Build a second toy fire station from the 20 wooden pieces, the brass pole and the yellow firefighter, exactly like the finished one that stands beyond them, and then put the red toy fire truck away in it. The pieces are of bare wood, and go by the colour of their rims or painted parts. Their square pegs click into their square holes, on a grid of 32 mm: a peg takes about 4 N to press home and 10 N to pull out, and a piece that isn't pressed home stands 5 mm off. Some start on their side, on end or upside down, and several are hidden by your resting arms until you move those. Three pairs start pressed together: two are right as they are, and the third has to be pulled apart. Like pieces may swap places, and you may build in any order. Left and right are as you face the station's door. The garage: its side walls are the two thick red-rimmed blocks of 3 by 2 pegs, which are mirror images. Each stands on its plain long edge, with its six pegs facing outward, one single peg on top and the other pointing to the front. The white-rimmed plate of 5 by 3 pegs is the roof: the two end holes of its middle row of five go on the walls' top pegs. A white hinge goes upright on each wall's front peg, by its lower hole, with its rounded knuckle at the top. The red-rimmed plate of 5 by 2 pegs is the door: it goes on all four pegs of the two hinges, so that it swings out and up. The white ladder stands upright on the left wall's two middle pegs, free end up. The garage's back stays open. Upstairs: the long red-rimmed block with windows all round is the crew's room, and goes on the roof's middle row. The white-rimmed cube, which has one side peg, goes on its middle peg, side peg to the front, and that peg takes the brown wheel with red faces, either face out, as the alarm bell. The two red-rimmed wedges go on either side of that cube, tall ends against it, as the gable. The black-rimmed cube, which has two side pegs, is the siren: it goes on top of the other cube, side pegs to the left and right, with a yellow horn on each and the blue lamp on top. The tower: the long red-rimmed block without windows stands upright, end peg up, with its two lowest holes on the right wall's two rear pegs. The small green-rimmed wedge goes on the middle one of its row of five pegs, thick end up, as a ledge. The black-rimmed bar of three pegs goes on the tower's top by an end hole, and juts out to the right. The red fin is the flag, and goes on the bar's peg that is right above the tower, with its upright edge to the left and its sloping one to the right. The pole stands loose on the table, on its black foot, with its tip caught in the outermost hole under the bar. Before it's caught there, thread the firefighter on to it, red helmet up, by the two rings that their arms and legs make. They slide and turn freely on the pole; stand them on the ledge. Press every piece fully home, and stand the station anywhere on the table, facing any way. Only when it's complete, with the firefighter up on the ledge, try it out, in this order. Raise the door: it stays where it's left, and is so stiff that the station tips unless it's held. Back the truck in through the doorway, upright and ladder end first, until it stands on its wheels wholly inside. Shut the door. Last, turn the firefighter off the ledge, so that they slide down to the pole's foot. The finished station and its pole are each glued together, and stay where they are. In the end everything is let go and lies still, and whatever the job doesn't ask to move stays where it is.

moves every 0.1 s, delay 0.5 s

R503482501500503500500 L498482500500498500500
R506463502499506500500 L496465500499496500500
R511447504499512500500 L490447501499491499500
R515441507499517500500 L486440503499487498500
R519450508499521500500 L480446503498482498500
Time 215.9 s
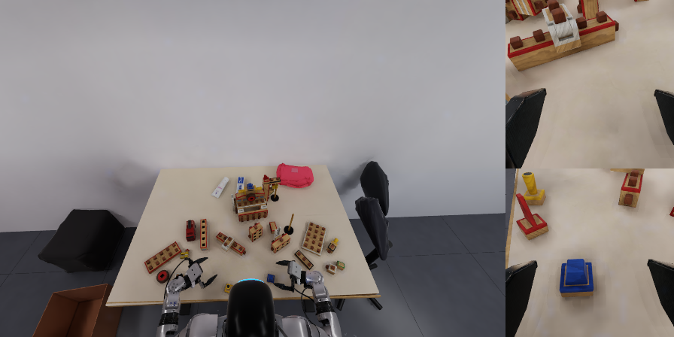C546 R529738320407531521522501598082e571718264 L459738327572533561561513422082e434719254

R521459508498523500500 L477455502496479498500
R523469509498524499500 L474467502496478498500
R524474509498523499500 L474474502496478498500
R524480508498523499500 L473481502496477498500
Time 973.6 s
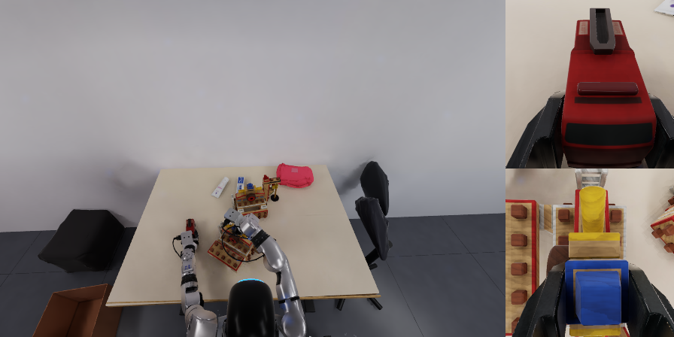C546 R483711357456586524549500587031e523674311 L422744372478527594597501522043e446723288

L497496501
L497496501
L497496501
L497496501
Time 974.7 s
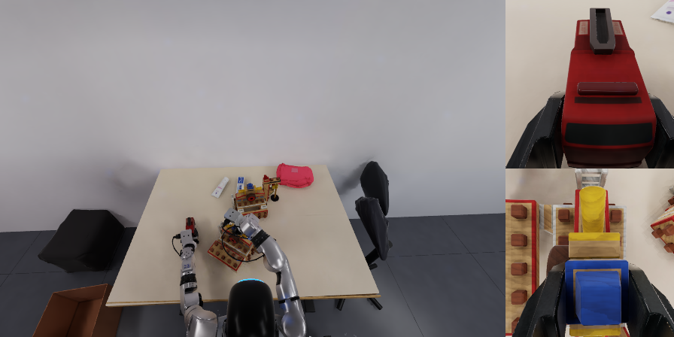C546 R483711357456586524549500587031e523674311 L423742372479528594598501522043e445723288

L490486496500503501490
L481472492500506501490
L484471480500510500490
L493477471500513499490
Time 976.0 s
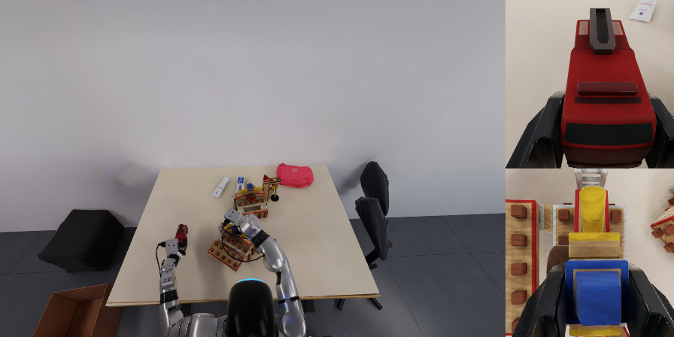C546 R483711357456586524549500587031e523674311 L418732355499529596600501501043e434719271

L517502465502509499490e512501469
L517503465502509501490
L518506464501509502490
L518506465500509502490
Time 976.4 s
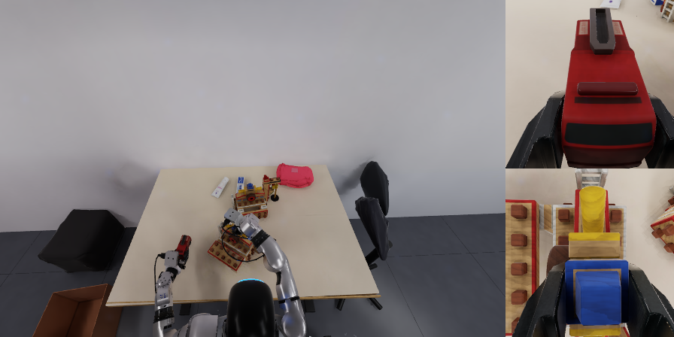C546 R483711357456586524549500587031e523674311 L424733342512530595599501487043e434719258

L521507467500509502490
L524509468500509501490
L527510470500509501490
L531513475499509501490
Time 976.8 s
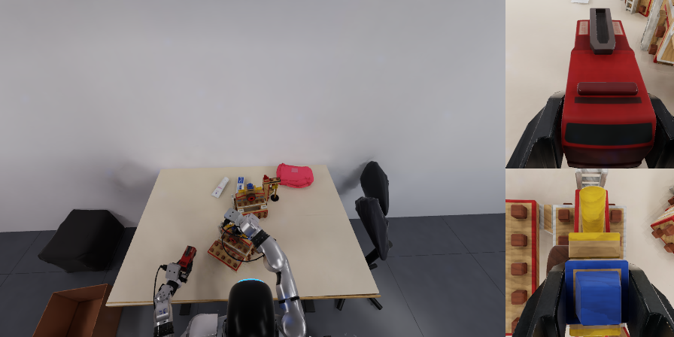C546 R483711357456586524549500587031e523674311 L431734330524528593597499475043e438719247

L534515480499509501490
L535517483499509501490
L535518493498507501490
L536518502498506501490
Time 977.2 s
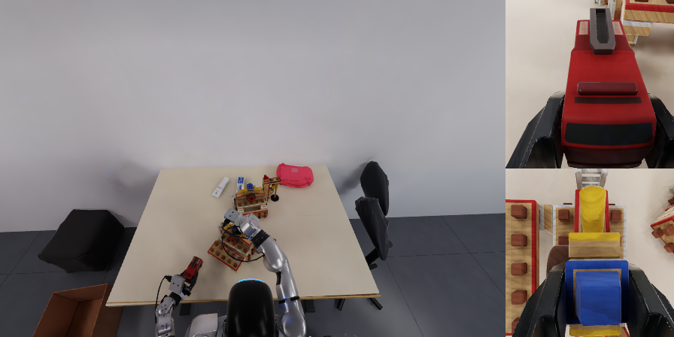C546 R483711357456586524549500587031e523674311 L438736321533527590594500465043e442717239

L534517506498505501490
L528514515497502500490
L524511521496500500490
L520509524497499500490
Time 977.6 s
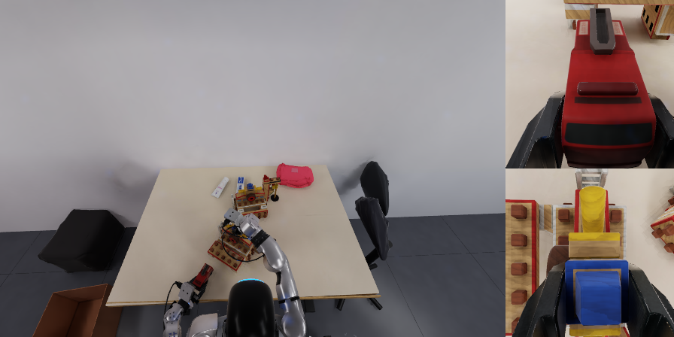C546 R483711357456586524549500587031e523674311 L451740314544527586589501454043e447718235

L513510513496499500490
L510510510496499500490
L508510509496499500490
L509508510497499500490
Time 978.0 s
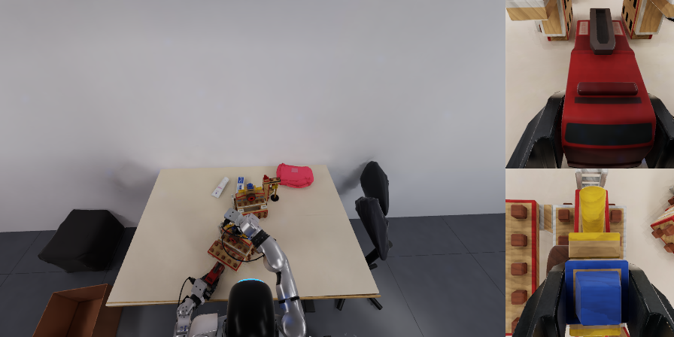C546 R483711357456586524549500587031e523674311 L463744320549526583586503449043e449722239

L507509507497499500490
L505508504497499500490
L504509502497499499490
L504509502
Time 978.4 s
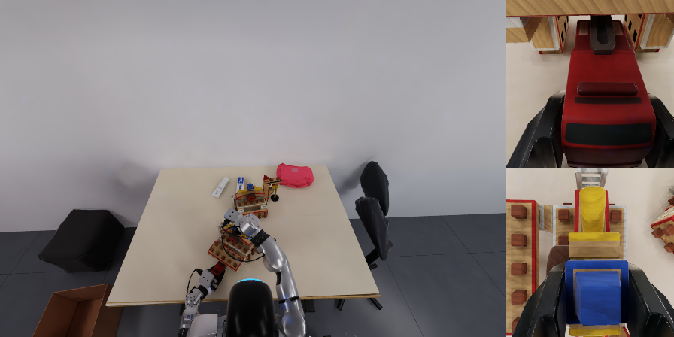C546 R483711357456586524549500587031e523674311 L468744327549527583586503449043e449726245

L503509502
L503509502
L504509502
L504508501
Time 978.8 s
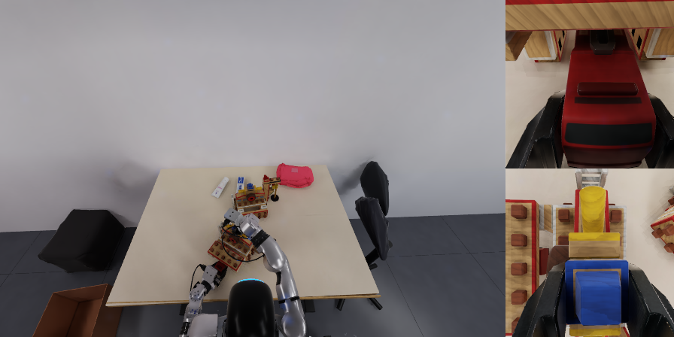C546 R483711357456586524549500587031e523674311 L470745331549527583586503449043e449728249

L503507499
L502506498
L501506497
L501506497
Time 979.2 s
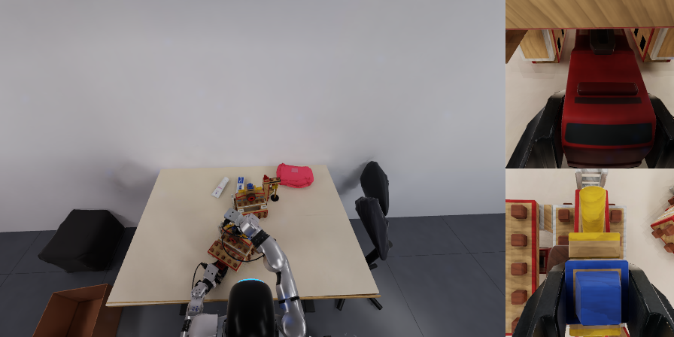C546 R483711357456586524549500587031e523674311 L471746333549528583586502449043e450729251

L501505497
L501504497
L501504497
L501504497
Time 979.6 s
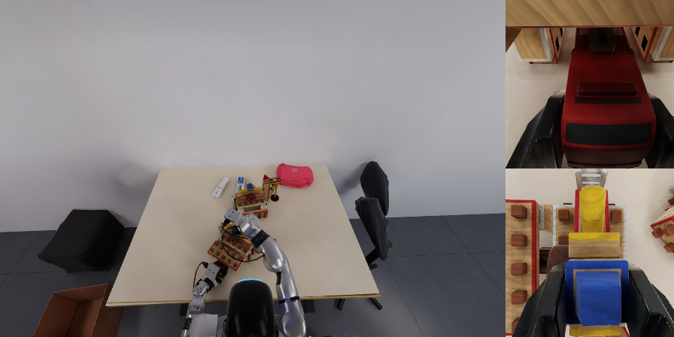C546 R483711357456586524549500587031e523674311 L471747334549528583586502449043e450729252

L501504497
L501504497
L501504497
L501503497
L501502498
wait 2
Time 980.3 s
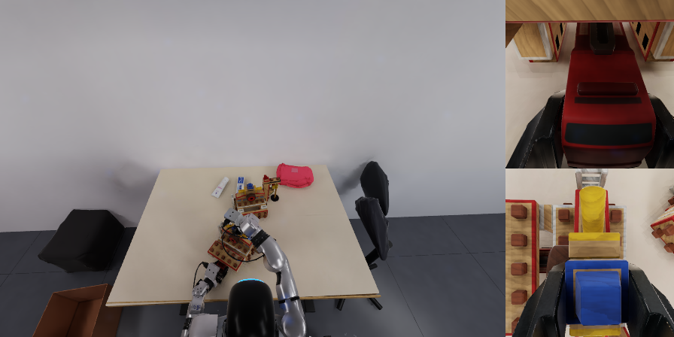C546 R483711357456586524549500587031e523674311 L471747334548528583586501449043e450729252

hold
L500501499500500500521
L500500500500500500521
L500500500500500500518
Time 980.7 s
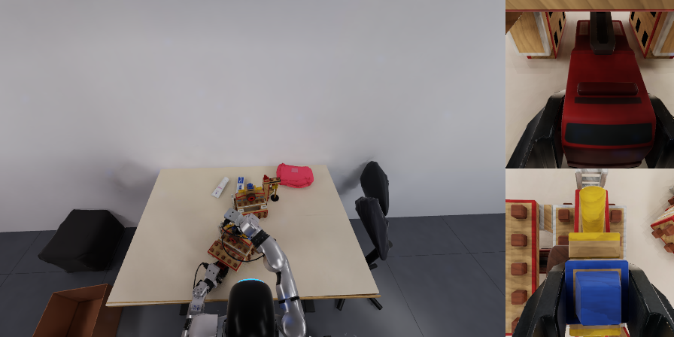C546 R483711357456586524549500587031e523674311 L472748334548529583586501449043e450729252

hold
hold
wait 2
L498499497
L496498493
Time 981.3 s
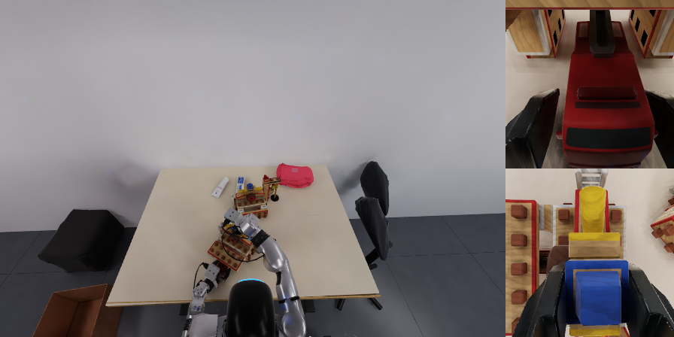C546 R483711357456586524549500587031e523674311 L472748334548529583586501449062e450729251

L493495489
L491493487
L490491485
L489490484
L482486480502502503500
L477482476503503506500
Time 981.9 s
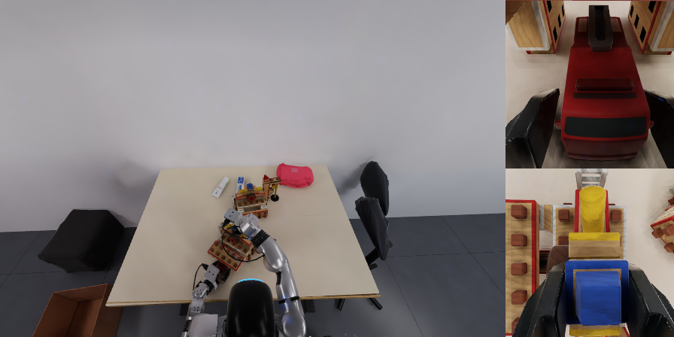C546 R483711357456586524549500587031e523674311 L471748332548530583587501450062e450729250

L480483482503503505500
L487487489505504509484
L491490493506507515484
L494495495508508520479
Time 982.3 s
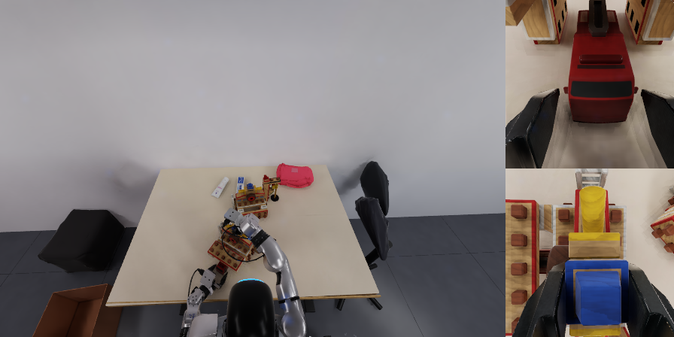C546 R483711357456586524549500587031e523674311 L467746326548531582586501450062e449726244

L497499498509508522487
L500501501510508521481
L501503501509508521487
L501504500510508520480
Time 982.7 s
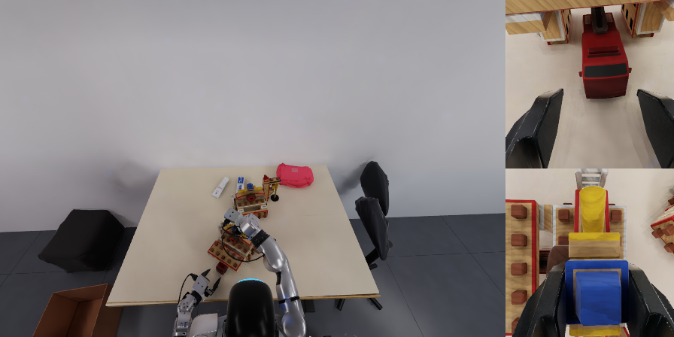C546 R483711357456586524549500587031e523674311 L462742320549531582584508447056e446721239

L500504500511508520486
L499504500512508520483
L499504500512508520489
L498503499513509519500
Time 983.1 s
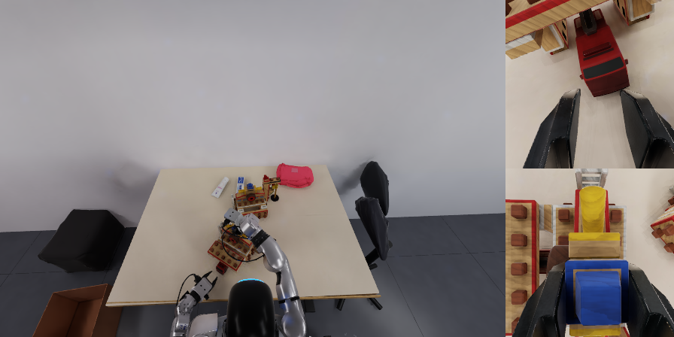C546 R483711357456586524549500587031e523674311 L462741319549535580572536440027e444719238

L497503498513510518500
L496502497513510517500
L494501497513510517500
L493501496514510517500
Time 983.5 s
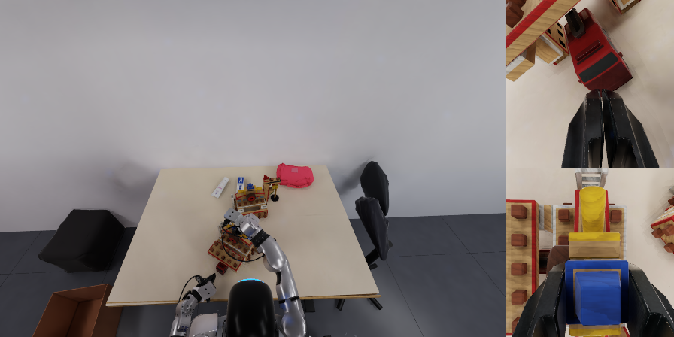C546 R483711357456586524549500587031e523674311 L462742319548536580558556440002e443718239

L492501496514510516500
L491501495514511516500
L489502494513511516500
L488505494512511516500
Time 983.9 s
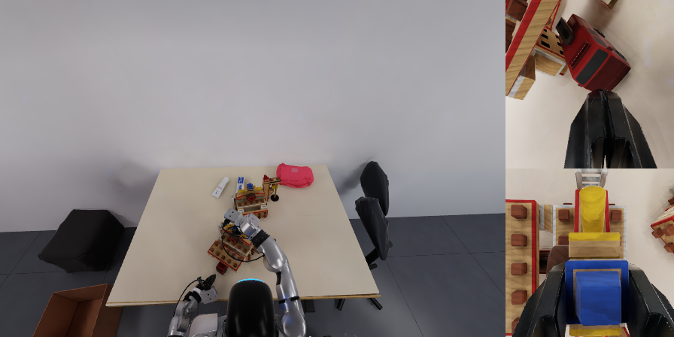C546 R483711357456586524549500587031e523674311 L462742319550534580534577446000e441717239

L488506495512511516500
L493512501511511516500
L498516506509510515500
L500500500500500500500
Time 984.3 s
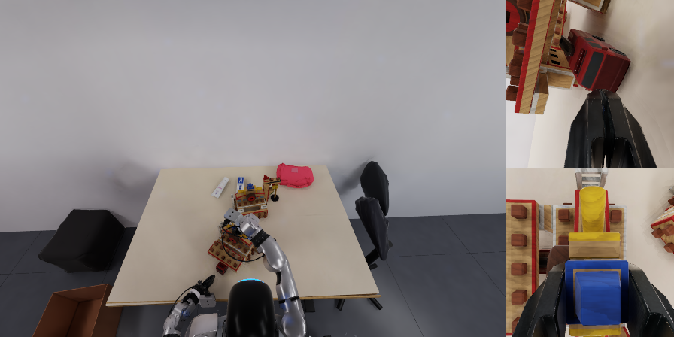C546 R483711357456586524549500587031e523674311 L462741318555528579515589457000e440717240

L500500500500500500500
L494497498
L493498500
L493498499
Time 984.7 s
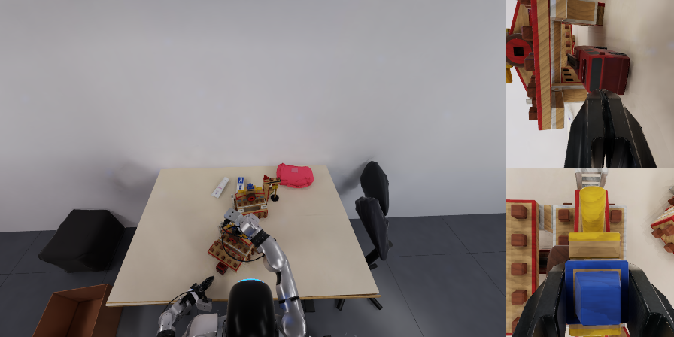C546 R483711357456586524549500587031e523674311 L462740316564523574494597475000e437716243

L494498501
L495499501
L495499501
L496495500
